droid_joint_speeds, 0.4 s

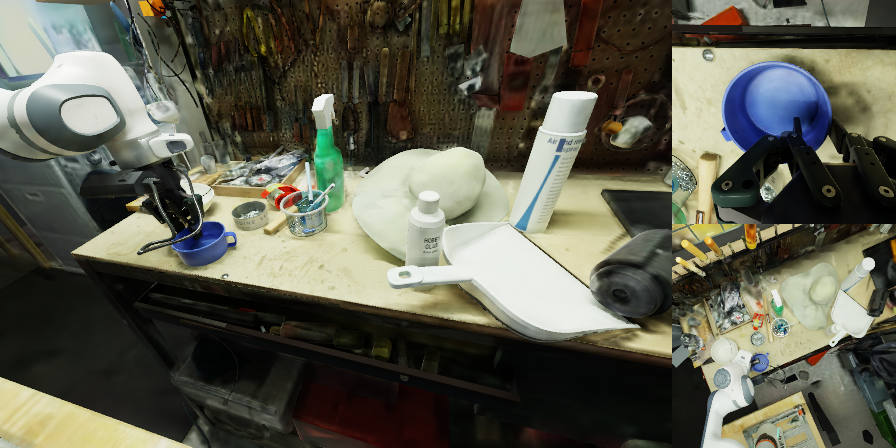R joints -10 -1 -1 -147 -12 148 -2, 444 -104 36, 1 -11 -99, 1 99 -11, 36. Camera 63 -571 365, 79 27 -55, 27 -96 -8

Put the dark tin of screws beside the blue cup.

[0.00, 0.07, -0.04, 0.47, 0.19, -0.39, -0.23, 0.60]
